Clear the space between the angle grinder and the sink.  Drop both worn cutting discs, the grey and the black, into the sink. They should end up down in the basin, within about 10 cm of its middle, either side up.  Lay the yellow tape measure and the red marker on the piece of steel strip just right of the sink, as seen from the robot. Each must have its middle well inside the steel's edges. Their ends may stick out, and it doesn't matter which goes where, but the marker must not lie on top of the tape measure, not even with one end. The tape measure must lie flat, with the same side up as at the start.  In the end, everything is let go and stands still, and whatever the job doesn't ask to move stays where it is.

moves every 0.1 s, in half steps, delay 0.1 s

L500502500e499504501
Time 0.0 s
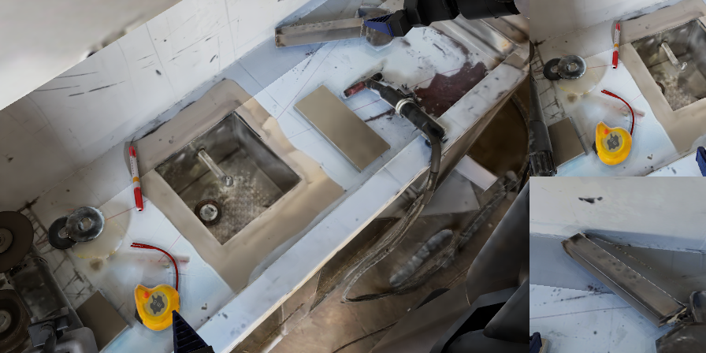C564 R546647405438560551563500577104e623641334 L462617263474560576594499533103e537575179

L496510501502498496500e493514501
L493522501503494489500e486526502
L489532502504490483500e479540503
L485542508504490480500e471552507
L484552515504490478500e463560512
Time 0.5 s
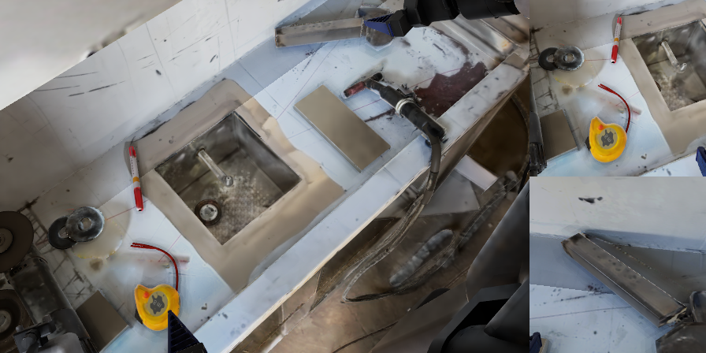C564 R546647405438560551563500577104e623641334 L460623264475561576592490538103e534581180

L483562523504488472500e457566518
L483568532502486469500e451570526
L481574539499486469500e444570534
L483574547497486467500e438568542
L484576554493486466500e434564552
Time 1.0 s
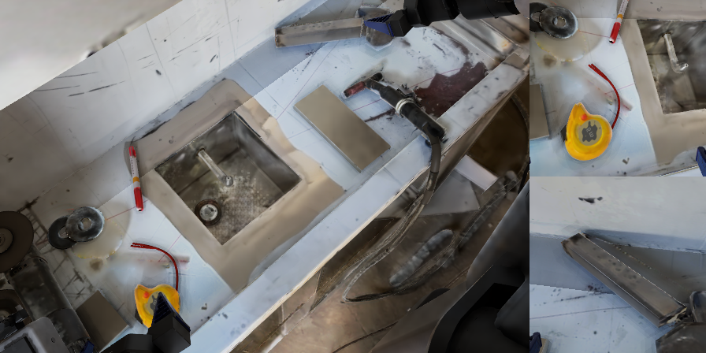C564 R546647405438560551563500577104e623641334 L456641270482566573579466550103e521598187

L484574563490486468500e430558560
L484570566484486471500e429552567
L482562567482486474500e428542573
L478550565480484481500e432532574
L477542561478482485500e437522576
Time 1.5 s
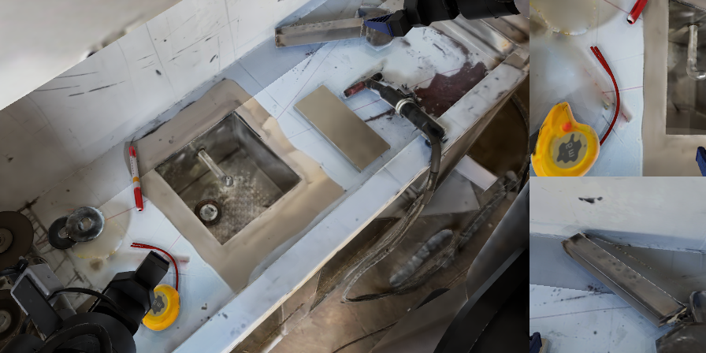C564 R546647405438560551563500577104e623641334 L451659285491579560558455567103e504611203

L474532558476482489500e441512575
L470522551476482495500e445504574
L468510545480482499500e454500568
L468502537482484500500e460494560
L470498530484484503500e466492552
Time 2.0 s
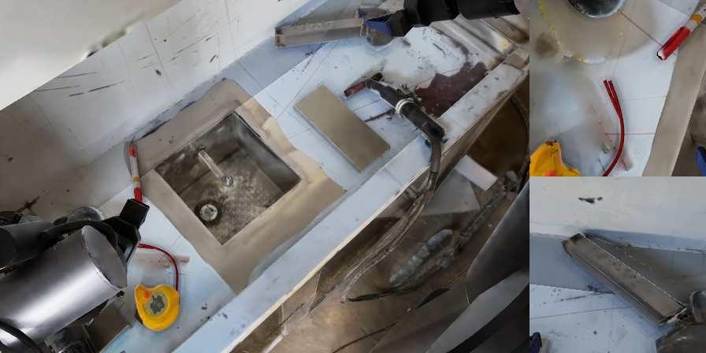C564 R546647405438560551563500577104e623641334 L442666299487591539540468586103e490614222

L473494521487486506500e475490541
L481494515490490504500e481492530
L488496508494494503500e488494519
L494498503e495498507
hold
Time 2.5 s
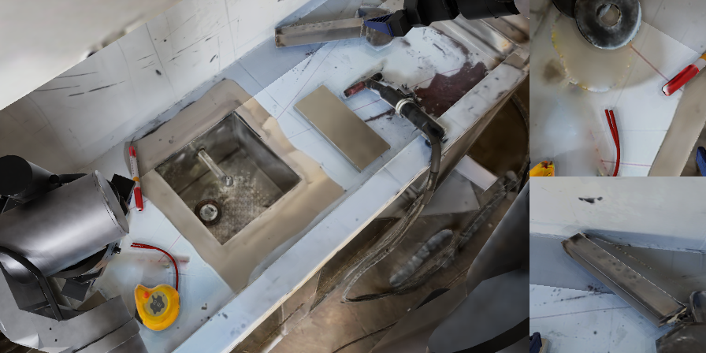C564 R546647405438560551563500577104e623641334 L438665302481593532533476591103e485612230

hold
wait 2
L493504501499496499500e498500507
L478516506497486500500e498504521
L462532515496474501500e496512541
L454544523494466500500e495514561
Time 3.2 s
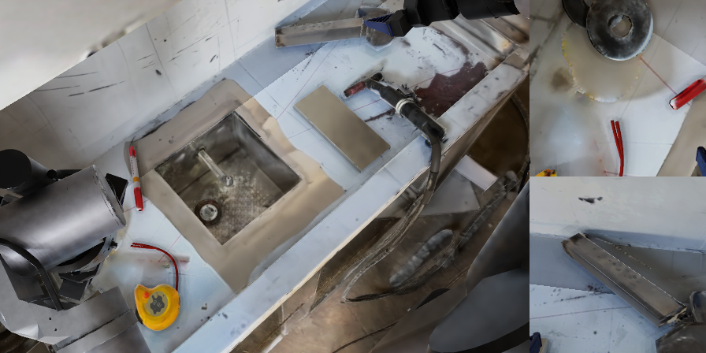C564 R546647405438560551563500577104e623641334 L433669303477594527523479595103e484613236

L450552529493460501500e496512576
L452554530488458505500e497508586
L459552532484462509500e499500595
L464540532481466512500e502494598
L470528530481470515500e506488597
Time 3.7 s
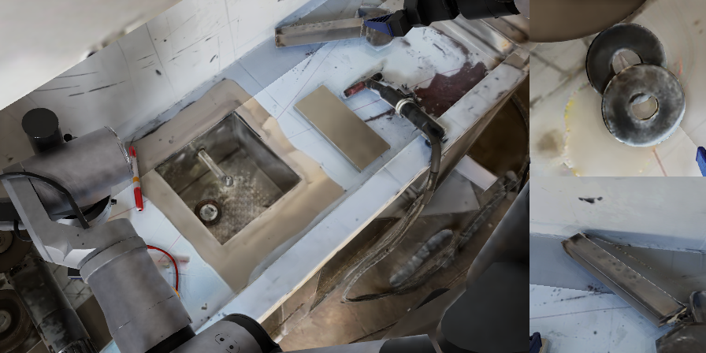C564 R546647405438560551563500577104e623641334 L421681309466594507491489599103e484615254

L474512528484476518500e510484585
L480502523485482519500e512484570
L484494518488488516500e510484553
L491494511494494508500e505488533
L497498506e504496513
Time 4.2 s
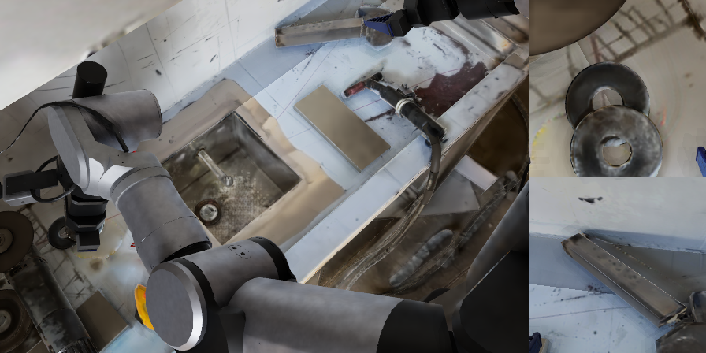C564 R546647405438560551563500577104e623641334 L415682315453587487473500596103e486611272

hold
hold
hold
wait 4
L500502500500500500478
L500504500500500500478
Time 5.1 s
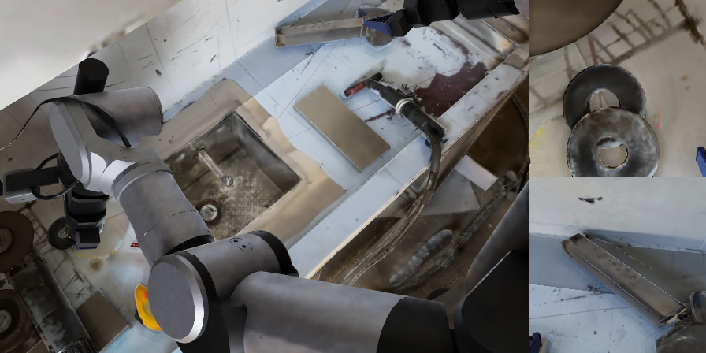C564 R546647405438560551563500577104e623641334 L415682315452587486473500596093e487611274

L500506500500500500489
L501506501
L503508500
L501508499
L501508499
